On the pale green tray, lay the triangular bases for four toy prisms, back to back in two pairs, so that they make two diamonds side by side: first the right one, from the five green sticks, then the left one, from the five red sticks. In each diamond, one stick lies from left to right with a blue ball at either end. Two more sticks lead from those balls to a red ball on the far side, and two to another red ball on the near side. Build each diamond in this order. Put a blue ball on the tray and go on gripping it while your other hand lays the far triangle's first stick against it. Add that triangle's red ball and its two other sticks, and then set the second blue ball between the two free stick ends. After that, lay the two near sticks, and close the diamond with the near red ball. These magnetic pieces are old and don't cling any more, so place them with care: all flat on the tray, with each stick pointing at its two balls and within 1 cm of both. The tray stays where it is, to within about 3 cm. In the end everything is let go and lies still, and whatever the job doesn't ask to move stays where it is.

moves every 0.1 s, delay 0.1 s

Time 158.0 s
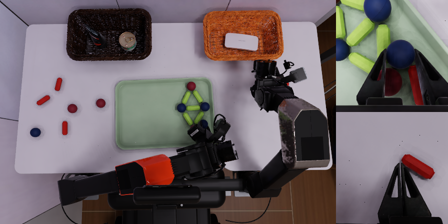C582 R615709311577556532533509406002 L536713271513573567576536446035

R499525498493499499500 L502484498501501497490
R499521498494499500500 L504472497501501494490
R499515498495500500500 L506462496501501491490
R503508499 L496464500498501491490
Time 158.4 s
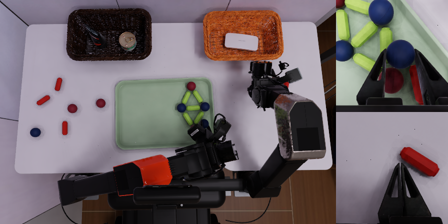C582 R615715310577557528533502406002 L536708271515572567577534446035

R506504499 L486470503495501493490
R510502498 L465479512490500496490
R511501498 L450484521486499497490
R512501497 L435489528482498498490
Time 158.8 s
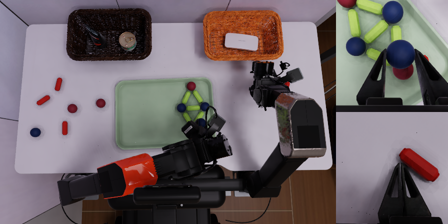C582 R618717310577558527533501406002 L529701272522578558578522441034

R511501497 L430491530480498497490
R509500497 L435497528483498497490
R506501497 L442500524486498497490
R501496499501499500500 L460506515489498499490
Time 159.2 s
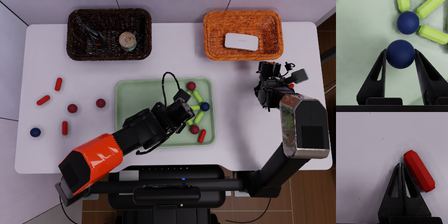C582 R622717310577558527533501405002 L505702281524590535578504438034

R497492500502499500500 L473509510492498501490
R497482500505500500500 L487510504495500502490
R498474500507500500500 L495510500497500502490
R498476500507500500500 L500506499
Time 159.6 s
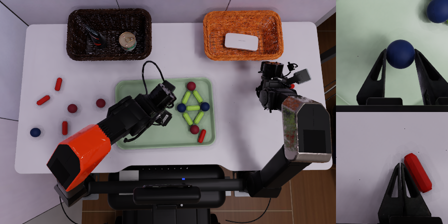C582 R622713309577557529533504406002 L496704285523593527579498439034

R498482501505499501500 L500503499
R498491500
R499497499
hold
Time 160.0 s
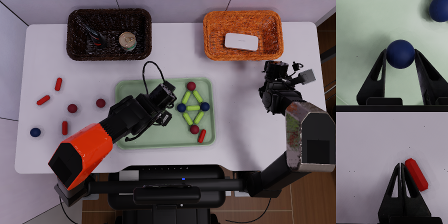C582 R621707309576556533533510406002 L496705285522594526579498439034

hold
hold
L501505500
L501510500499500502490
L501515500498500503490
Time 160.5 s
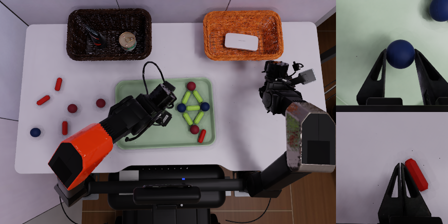C582 R621707309576556533533510406002 L496706285522594526579498439034

L502519500497500504490
L501517500497500503490
L501514500498500503490
L500508500
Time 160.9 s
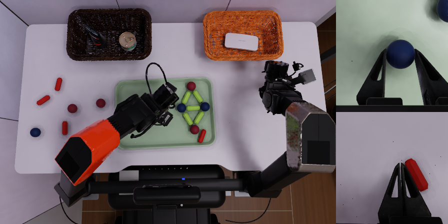C582 R621707309576556533533510406002 L496712285518596523579499439034

L501505500
hold
hold
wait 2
R500494500502500499534 L500500501500500500517
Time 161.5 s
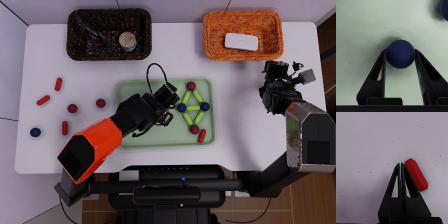C582 R621707309576556533533510406002 L496714284517596522579500439034

R500489500503500499534 L500500500500500500517
R500484500505500499522 L500493500501501499515
R500482500506500499500 L500485500502501497500
R500488500506498498500 L501473500504500495500
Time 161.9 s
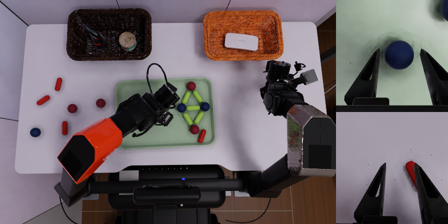C582 R621703310576554535533514407035 L496713285517596522579500439050

R500494500505495497500 L502462501506500492500
R500499497505492494500 L510464499507499492500
R500500495507490491500 L518470496507497493500
R500501487506490490500 L536482490507496493500
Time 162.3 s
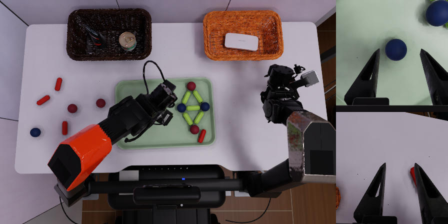C582 R621700310576545547543518412035 L498702285524592530580498440050

R499503482505490489500 L547490488506494493500
R499504480502492489500 L559499485506493493500
R499507480500494491500 L564505484507493494500
R499514485496496495500 L558512484506495495500
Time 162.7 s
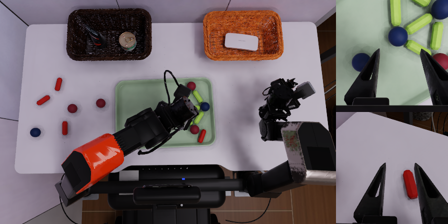C582 R620700305574530560558516420035 L515697282529586542587495450050

R500519490494498497500 L549516485504495496500
R500518495494499499500 L532519491502497499500
R501517498495500500500 L521521494501499501500
R501510499 L508519497499499503500
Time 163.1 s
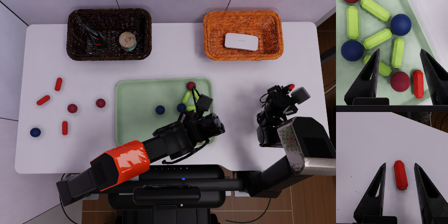C582 R620705302574530561561509421035 L532702278530582549590493456050

R501506499 L503515497499500503500
R501503499 L501508498
R501502499 L501502499
R501502499
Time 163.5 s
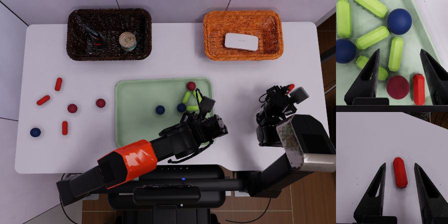C582 R620706302574531560561508421035 L533707278527583549590496457050

R501502499
hold
hold
hold
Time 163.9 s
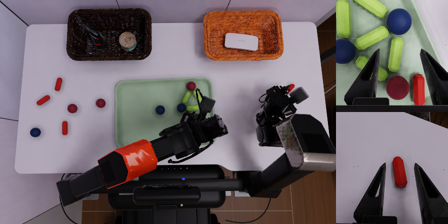C582 R620707302574531560561508421035 L534707278527583549590496457050

hold
L500506498499500501486
L499513498499500502486
L499520498498500504492
L499524499498500505500
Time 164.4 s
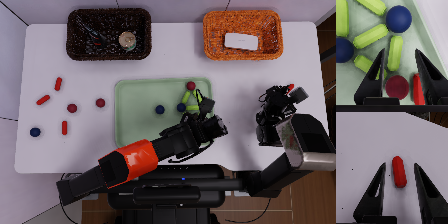C582 R620707301574531560561508421035 L533709277526584548590497456037

L500520500499500504500
L500514500
L501506499
L502502498
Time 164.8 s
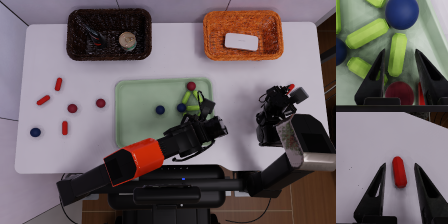C582 R620707301574531560561508421035 L533715277523585547590500456037

L503500496
L504500496
L503500496
L502501497
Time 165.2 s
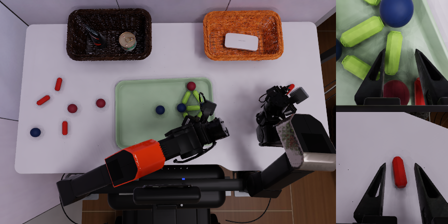C582 R620707301574531560561508421035 L535715276523585547590500456037

L501501498
hold
hold
hold
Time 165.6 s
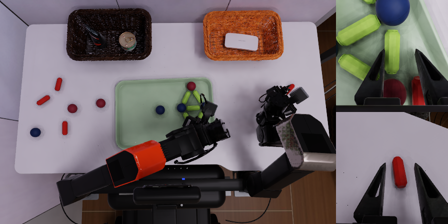C582 R620707301574531560561508421035 L535715275523585547590500456037

hold
L499493501500500499500
L497485502500500498500
L496474502501499496500
L495464503502499494500
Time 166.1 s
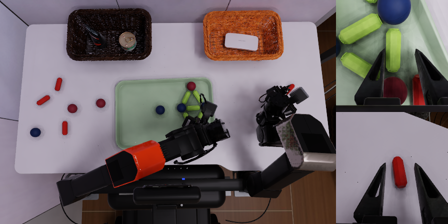C582 R620707301574531560561508421035 L534714275523585547590500456037

L497465492499499495500
L498470481495498497500
L502482466491499500500
L505492456489500502500
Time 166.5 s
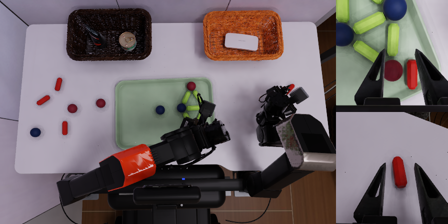C582 R620707301574531560561508421035 L533702271525586544591494460037

L505506464490501504500
L504515476493501504500
L502517490496500504500
L500514497498500503500
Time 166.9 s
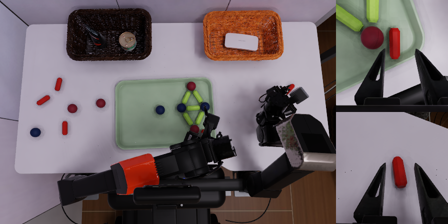C582 R620707301574531560561508421035 L534703258522591534591493460037

L501508499
L500503500
hold
hold
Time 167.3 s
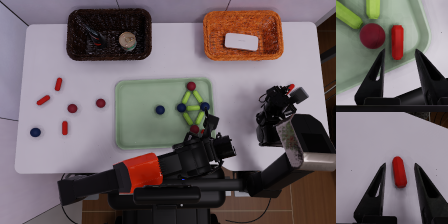C582 R620707301574531560561508421035 L534707258520592533592495460037

hold
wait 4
L500506500500499501489
L500513501500499503489
L499521501500499505494
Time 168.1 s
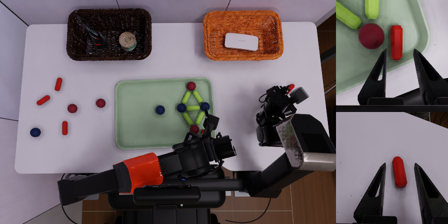C582 R620707301574531560561508421035 L534707258520592533592494461030

L499527501499499506500
L499523501499499505500
L499516501499500503500
L499508501
